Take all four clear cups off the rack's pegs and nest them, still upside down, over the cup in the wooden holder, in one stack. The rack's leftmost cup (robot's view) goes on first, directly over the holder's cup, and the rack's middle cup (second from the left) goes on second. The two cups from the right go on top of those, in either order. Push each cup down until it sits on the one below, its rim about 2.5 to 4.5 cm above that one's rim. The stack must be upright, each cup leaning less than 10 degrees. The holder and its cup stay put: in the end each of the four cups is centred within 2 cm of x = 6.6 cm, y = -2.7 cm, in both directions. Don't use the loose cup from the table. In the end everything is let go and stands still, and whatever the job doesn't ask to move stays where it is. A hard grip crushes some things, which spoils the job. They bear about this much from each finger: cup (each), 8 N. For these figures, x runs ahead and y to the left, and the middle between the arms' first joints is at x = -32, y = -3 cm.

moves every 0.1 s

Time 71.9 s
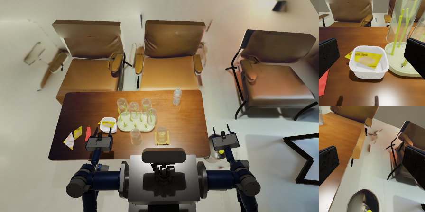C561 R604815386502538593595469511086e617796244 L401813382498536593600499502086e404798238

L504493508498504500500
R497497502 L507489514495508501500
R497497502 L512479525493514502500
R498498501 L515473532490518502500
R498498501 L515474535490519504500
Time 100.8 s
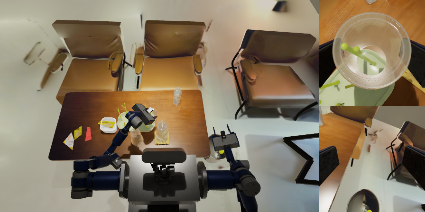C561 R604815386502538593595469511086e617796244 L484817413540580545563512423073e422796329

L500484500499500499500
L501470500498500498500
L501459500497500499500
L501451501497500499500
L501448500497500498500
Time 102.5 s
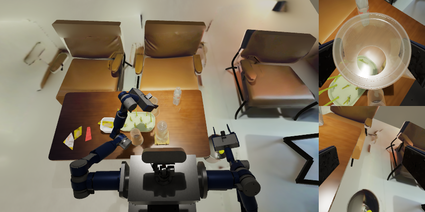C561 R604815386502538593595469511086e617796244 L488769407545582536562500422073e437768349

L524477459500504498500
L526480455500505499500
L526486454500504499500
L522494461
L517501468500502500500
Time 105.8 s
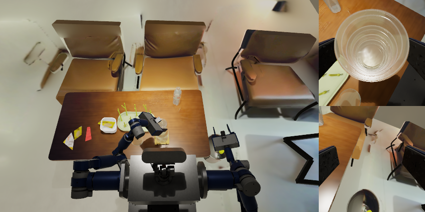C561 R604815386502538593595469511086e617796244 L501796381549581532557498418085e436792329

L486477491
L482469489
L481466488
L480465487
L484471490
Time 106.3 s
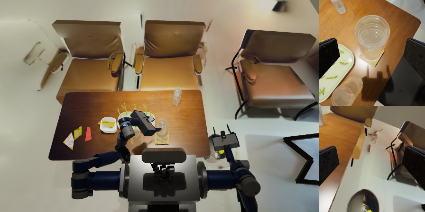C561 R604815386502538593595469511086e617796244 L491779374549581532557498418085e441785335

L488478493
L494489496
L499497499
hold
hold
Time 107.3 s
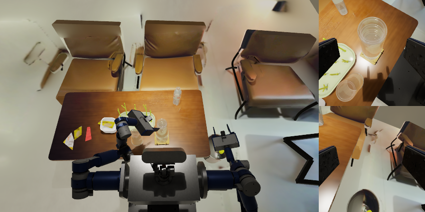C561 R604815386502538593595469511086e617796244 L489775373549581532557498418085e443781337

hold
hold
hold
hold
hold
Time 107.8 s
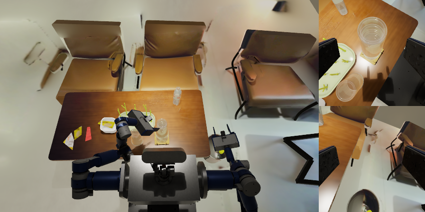C561 R604815386502538593595469511086e617796244 L489775373549581532557498418085e443781337

done
